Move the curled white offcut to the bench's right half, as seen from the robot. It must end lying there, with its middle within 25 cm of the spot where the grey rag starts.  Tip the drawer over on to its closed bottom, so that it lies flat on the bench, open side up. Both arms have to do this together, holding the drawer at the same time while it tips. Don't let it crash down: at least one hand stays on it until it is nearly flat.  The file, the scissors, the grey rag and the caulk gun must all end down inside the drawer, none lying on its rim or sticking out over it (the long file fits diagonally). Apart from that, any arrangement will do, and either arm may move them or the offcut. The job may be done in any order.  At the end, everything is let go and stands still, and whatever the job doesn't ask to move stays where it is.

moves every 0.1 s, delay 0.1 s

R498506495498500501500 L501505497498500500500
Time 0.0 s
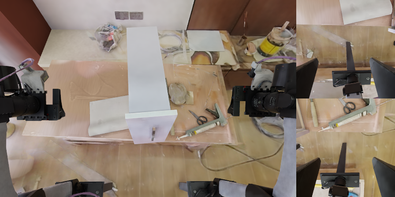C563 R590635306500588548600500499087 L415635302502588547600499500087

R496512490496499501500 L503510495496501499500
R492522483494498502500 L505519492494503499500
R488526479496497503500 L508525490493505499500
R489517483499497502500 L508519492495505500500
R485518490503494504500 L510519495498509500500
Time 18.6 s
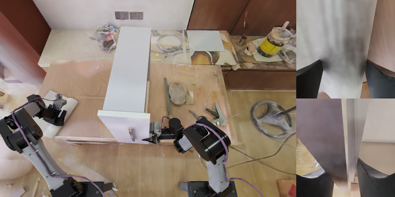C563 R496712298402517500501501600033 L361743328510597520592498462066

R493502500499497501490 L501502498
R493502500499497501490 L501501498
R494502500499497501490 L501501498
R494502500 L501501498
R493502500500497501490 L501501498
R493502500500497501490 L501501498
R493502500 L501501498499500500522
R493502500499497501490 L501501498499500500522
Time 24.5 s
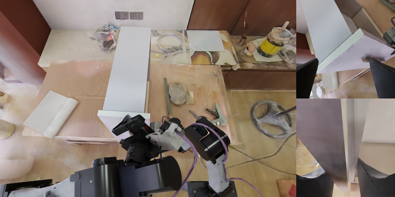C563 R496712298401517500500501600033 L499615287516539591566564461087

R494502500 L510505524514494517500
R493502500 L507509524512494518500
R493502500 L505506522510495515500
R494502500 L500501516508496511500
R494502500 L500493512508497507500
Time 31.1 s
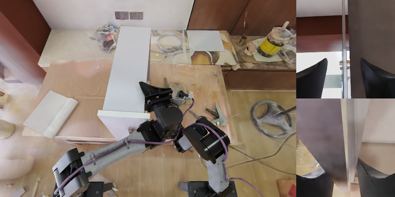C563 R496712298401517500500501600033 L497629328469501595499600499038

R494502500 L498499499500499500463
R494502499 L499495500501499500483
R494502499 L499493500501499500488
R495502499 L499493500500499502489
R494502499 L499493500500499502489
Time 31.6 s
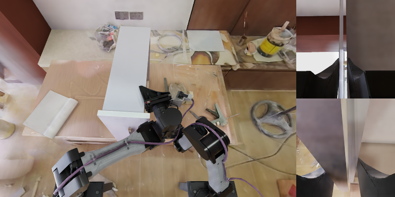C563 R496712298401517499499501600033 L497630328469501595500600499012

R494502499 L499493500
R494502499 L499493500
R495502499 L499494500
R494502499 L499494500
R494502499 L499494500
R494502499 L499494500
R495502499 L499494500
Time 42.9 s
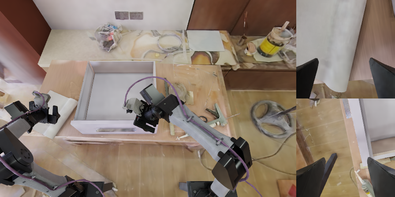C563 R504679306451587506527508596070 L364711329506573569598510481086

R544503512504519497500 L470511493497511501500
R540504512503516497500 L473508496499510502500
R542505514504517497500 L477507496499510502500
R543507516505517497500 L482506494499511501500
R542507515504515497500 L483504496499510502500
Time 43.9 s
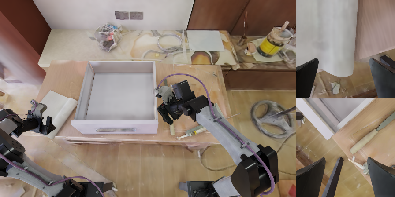C563 R530682320457585531566507575070 L358723317523582552594496465086

R537513510503513496500 L493494504503505502500
R532522505501512495500 L492493506504504503500
R527531504500512495500 L491493507504503503500
R524527501499510495500 L492493507504502502500
R520535501498511494500 L492493507504502502500
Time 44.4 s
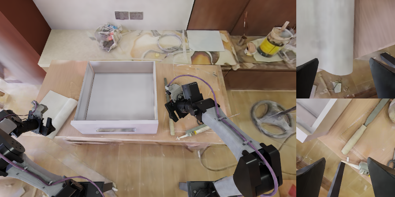C563 R539689324462584538578507562070 L359723316525582551593496463086

R514544503499511494500 L492493506504502502500
R514550500496511493500 L494494505503501501500
R513554500496513492500 L496496503
R511552507499515492500 L499498502
R511548507500515492500
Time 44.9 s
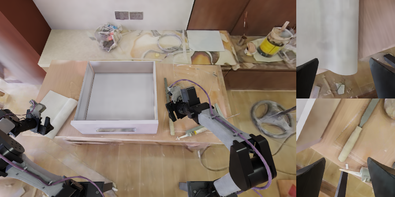C563 R539702330467583546586506550070 L356721318524581553592498461086

R510550507500517492500
R510548511502518493500
R511543508502517493500
R513538506502517493500
R512532507503516494500
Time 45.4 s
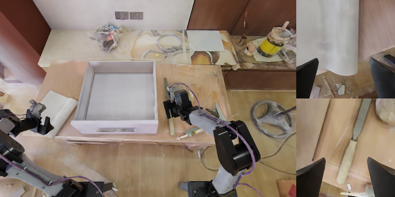C563 R538715337478580555595504532070 L357721318524581553592498461086

R512529508504515494500
R513526503502512493500
R513520502502511494500
R512514504503510494500
R511511505504509495500
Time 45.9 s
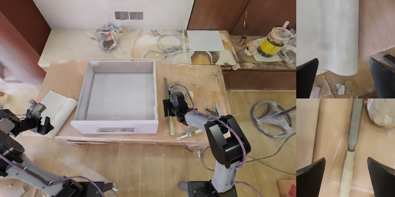C563 R539720342486577563598504518070 L357721318524581553592498461086

R511511504504508495500
R510510503503507494500
R511509502502507494500
R511507502503507494500
R510504504504506495500
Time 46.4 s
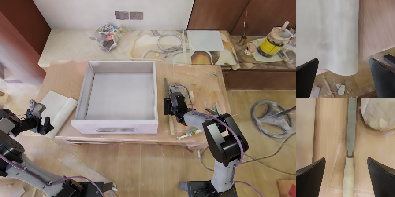C563 R539721345490574567599505510070 L357721318524581553592498461086

R509505502503504494500
R509507498501503494500
R508508497500502494500
R508508497500501494500
R508508497500501494500
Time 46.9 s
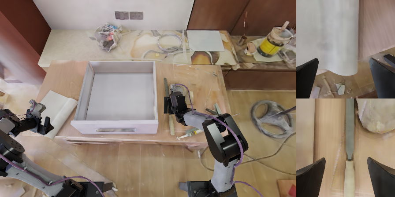C563 R540720346492572569600505507070 L357721318524581553592498461086

R507507497500501494500
R506506496500500495500
R504505496499499496500
R504504496
R502504496
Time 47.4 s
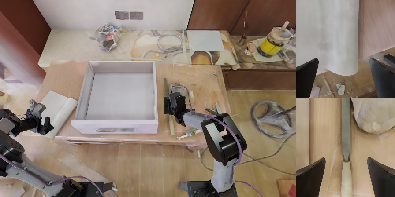C563 R541721347496572570600500506070 L357721318524581553592498461086

R501503496
R501502497
R500501498
hold
hold
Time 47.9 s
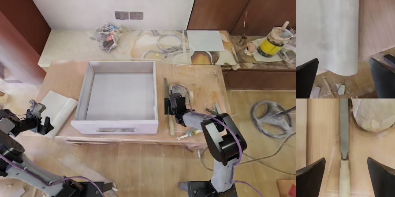C563 R541722346496573569600499506070 L357721318524581553592498461086

hold
R500504499500500500475
R499508498499500500475
R500519497497500500486
R500527498496500499500
R499531502
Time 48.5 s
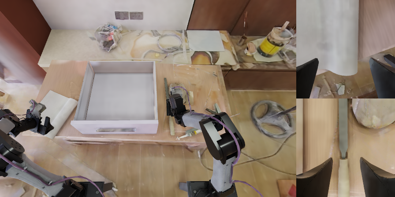C563 R542728344498576565600498506046 L357721318524581553592498461086

R497527508
R496516512502501502500
R494508518504501502500
R492502523506501503500
R493500524507501504500
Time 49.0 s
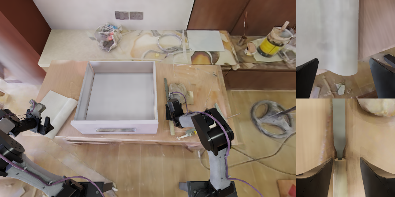C563 R543740343499578563600496506046 L357721318524581553592498461086

R494499520505501503500
R495498518505501503500
R494497520506501503500
R495498519506501503500
R496499516504501503500
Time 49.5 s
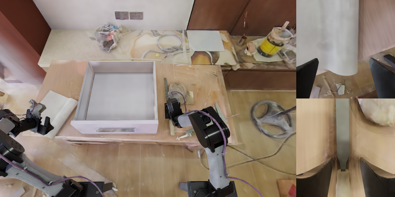C563 R541741347497575566600498506046 L357721318524581553592498461086

R497499513503501502500
R497500513503501502500
R497499512503501502500
R498499511503501502500
R499499509502501502500
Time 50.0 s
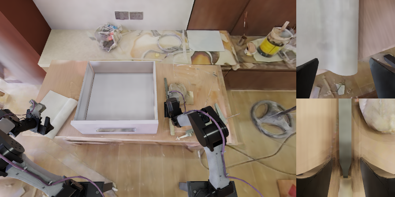C563 R540741348497573568600499506046 L357721318524581553592498461086

R499499509
R499499509
R498499508
R498499506
R499499504
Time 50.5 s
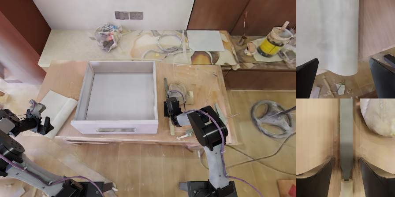C563 R540741350496573569600499506046 L357721318524581553592498461086

R499499503
R499499502
hold
hold
hold
R500499501501500501460
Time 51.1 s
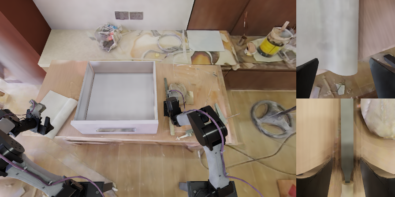C563 R540741350496572569600499506046 L357721318524581553592498461086

R501499501501500501460
R501500500500500500475
R500500499500500500482
R501500499500500500482
R501500499500500500482
R500495501501500500490
R499490503502500500490
R498476507504500501490
R496462510506500502490
R495444514508499503490
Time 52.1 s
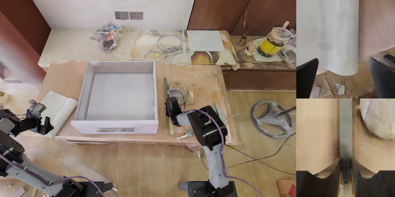C563 R540741350496572569600500506019 L357722318524581553592498461086

R493426518510499504490
R494431520512500504490
R496434518511501503490
R499442510507501501490
R501452505504501500490
